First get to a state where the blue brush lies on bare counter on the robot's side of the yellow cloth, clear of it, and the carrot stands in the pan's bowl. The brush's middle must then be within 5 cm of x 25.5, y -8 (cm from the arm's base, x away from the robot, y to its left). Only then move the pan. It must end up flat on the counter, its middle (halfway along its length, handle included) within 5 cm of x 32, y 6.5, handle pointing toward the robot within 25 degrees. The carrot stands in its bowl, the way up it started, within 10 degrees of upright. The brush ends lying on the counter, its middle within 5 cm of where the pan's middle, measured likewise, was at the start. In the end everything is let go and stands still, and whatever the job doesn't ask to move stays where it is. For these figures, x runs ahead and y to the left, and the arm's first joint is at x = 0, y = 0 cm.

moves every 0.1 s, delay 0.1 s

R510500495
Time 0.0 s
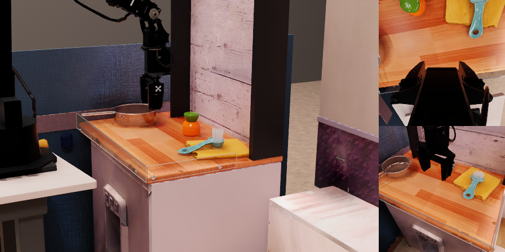C515 R481568550499600499471500596056

R519502493
R536502484500498500500
R547505477500497500500
R547512476499498501500
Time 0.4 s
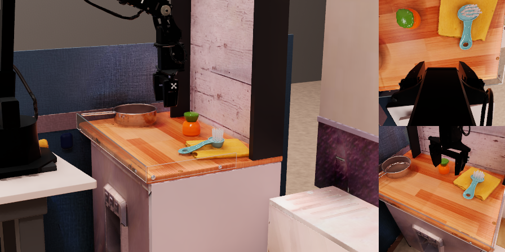C515 R491566546502600501467500595056

R541517479
R528521486
R517523491
R507516498
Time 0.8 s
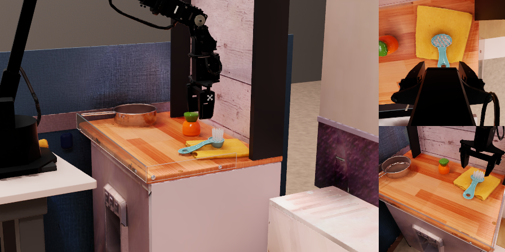C515 R506571538500600501467500594056

R503508502
R502504503
R501504503
R501504503
R501505502
R501504502
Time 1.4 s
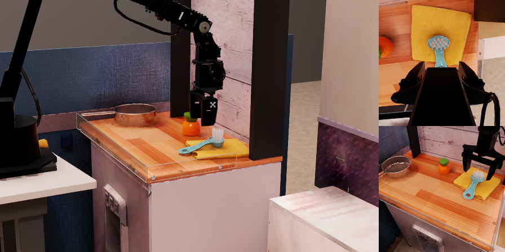C515 R506573538499600500467500595056

R501502502
hold
hold
hold
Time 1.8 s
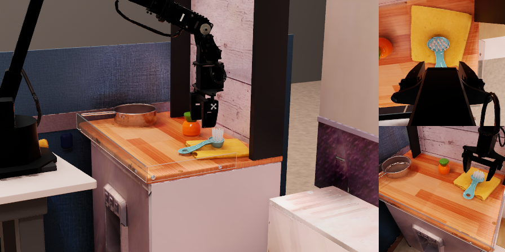C515 R506573538499600500467500595056

hold
R496509503
R492519505
R491525504
R493527500
R496522500
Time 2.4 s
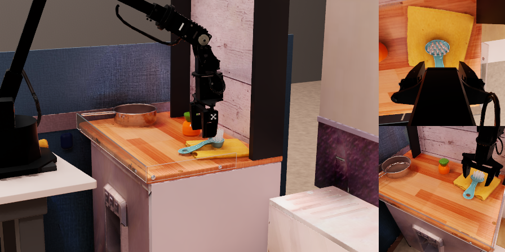C515 R507580538502600501468500595056

R496517501
R496510501500500501460
R496505501500500501460
R496502501500500501460
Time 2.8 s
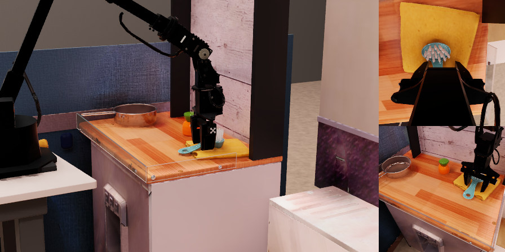C515 R507585537502600500468500595033

R497501501500500501476
R497502501499499501481
R497501501500499501481
R497501501500500501481
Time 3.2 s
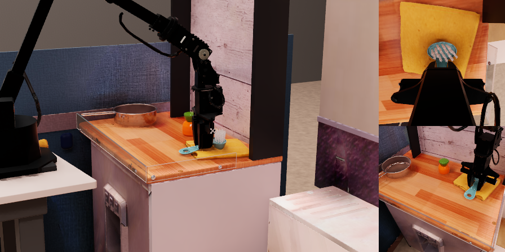C515 R507585537502600500468500595020

R498491500
R498482501
R494477497
R490474494
R494479495
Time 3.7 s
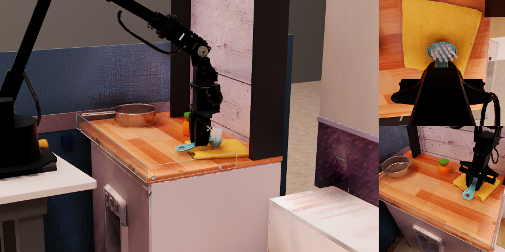C515 R504582537498600500467500595020

R499488497
R500495498
R500496497
R500495498
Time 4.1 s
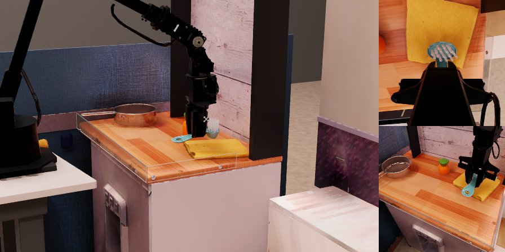C515 R503579537500600500467500595020

R499496498
R500496499
R500498499
hold
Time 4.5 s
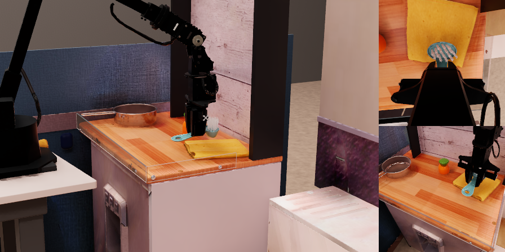C515 R503579537499600500467500595020

hold
R492499494
R484499488500499501490
R476501481499498502490
R472502475499498502490
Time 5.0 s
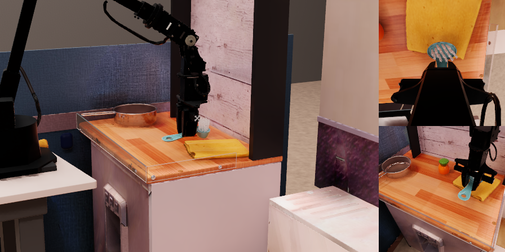C515 R497579535496600499465499594020

R474507475499499502490
R478511478499500501490
R487516486
R494519491
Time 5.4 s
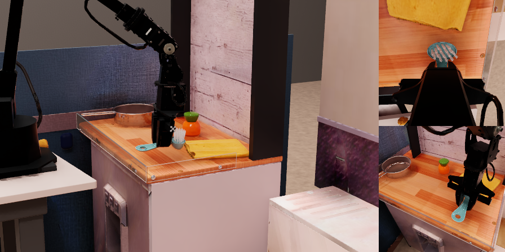C515 R486582527491600498463498593020

R500516495
R500515497
R502509498500500500519
R500507498500499501519
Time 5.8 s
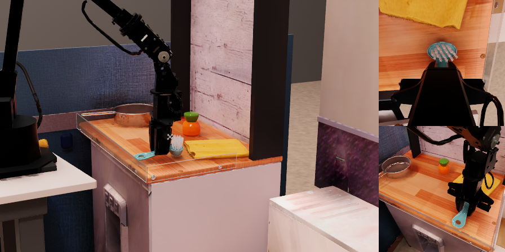C515 R486585526495600499463499593021

R501505498500500500515
R501504498
R501504498
R501504498
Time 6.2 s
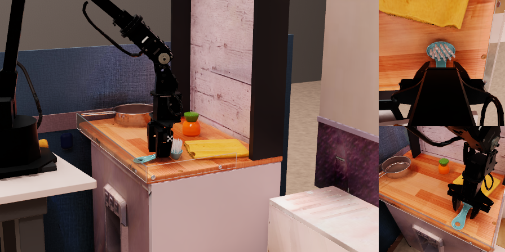C515 R486585526495600499463499593037

R501503499
R500502499
hold
hold
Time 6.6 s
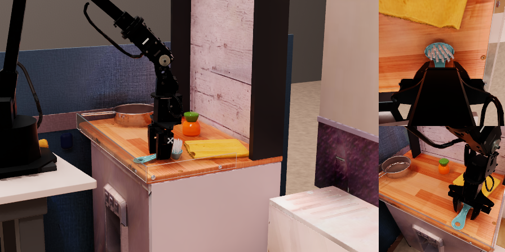C515 R486586526495600499463499593037

hold
R500487500500500500519
R500474500500500500519
R503456509500499500511
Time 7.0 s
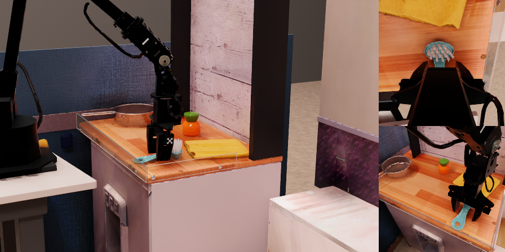C515 R484585525490600498463498593054

R509442517
R518455539501500494500
R521474558501499494500
R519489570501496496500
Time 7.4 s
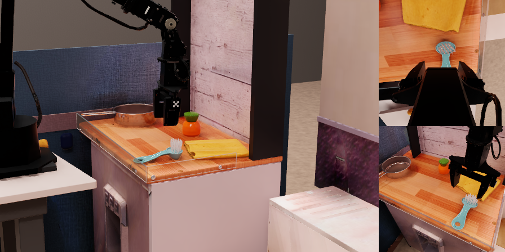C515 R492567536498600500466499594056

R519497571501496497500
R515504565500497499500
R514505560
R509509544
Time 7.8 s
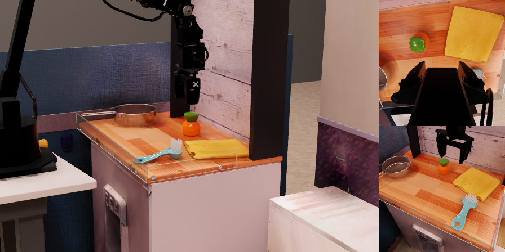C515 R499567558501600501465499594056

R504512531
R500507515
R498501508
R498498504
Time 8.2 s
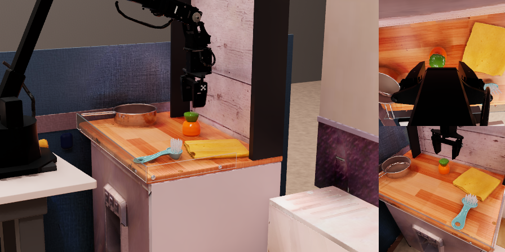C515 R502571567500600501464499593056

R498497504
R497498504
R497498504
R498498502
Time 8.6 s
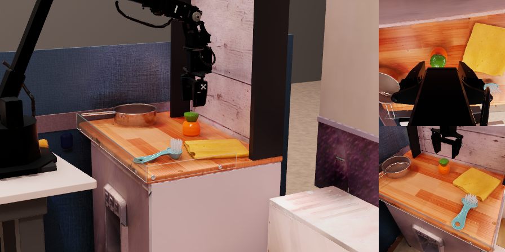C515 R502570567500600501464499593056

hold
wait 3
R499508499
R499517497
R499522498
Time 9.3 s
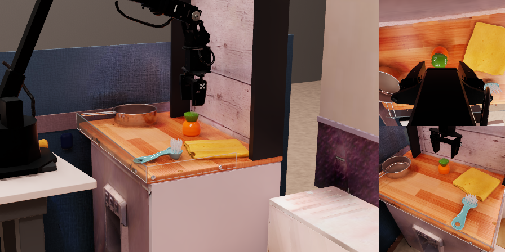C515 R502571568500600501464499593056

R499525498
R500520499
R500515499
R500509499501500499460
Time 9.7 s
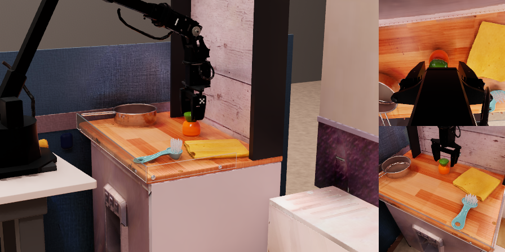C515 R502578567500600500464500593056

R500505499501500499460
R501502499500500499460
R501502499500499499470
R500502499501499500470
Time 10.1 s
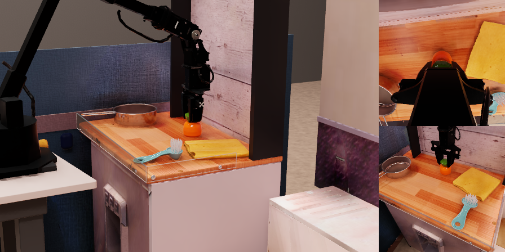C515 R502580567500600500464500593031

R501501500501500499470
R501495499
R500487499
R499476500
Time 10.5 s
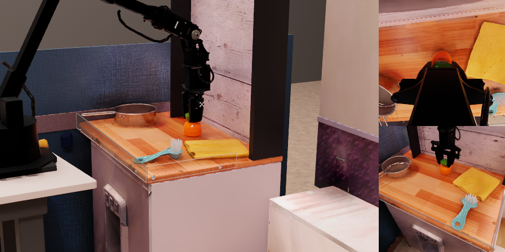C515 R502580567501600501464500593031

R499467500
R496467504
R494469509
R494481507
